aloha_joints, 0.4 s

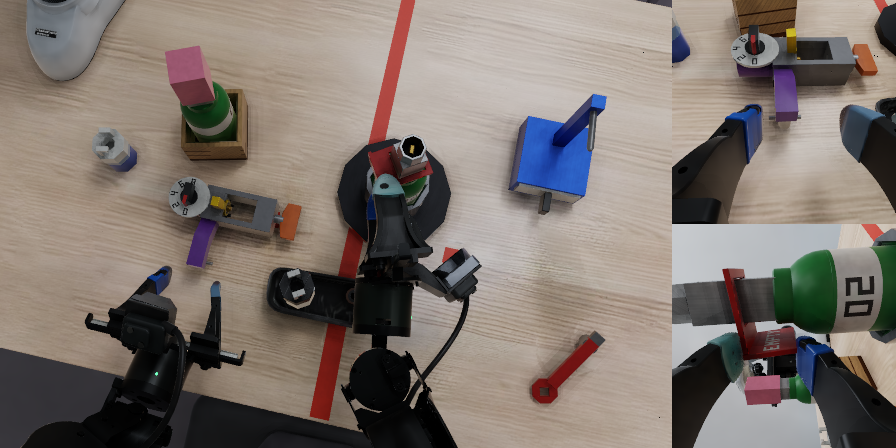R joints -4 -1 -34 65 81 31 31, 302 -3 141, 95 30 -2, -4 6 -100, 35. L joints 16 -36 47 79 -44 26 -39, 182 185 64, 89 -4 -44, -4 -100 1, 46. Camera 128 11 821, 19 4 -98, 19 -98 0
[0.273, -0.622, 0.822, 1.376, -0.762, 0.458, -0.673, 0.50, -0.070, -0.020, -0.588, 1.136, 1.418, 0.543, 0.534, 0.38]

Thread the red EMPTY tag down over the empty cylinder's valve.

[0.273, -0.622, 0.822, 1.376, -0.762, 0.458, -0.673, 0.50, -0.035, -0.039, -0.587, 1.022, 1.418, 0.617, 0.546, 0.52]
